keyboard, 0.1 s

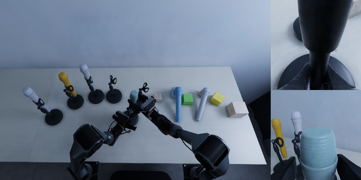R -32 725 352, -71 0 71, 69 19 69, 56. L -65 920 318, 44 50 75, 86 0 -50, 16. Camera 967, -3 87 48, 100 3 0

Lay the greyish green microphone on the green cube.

R> x42 L> r1 x16
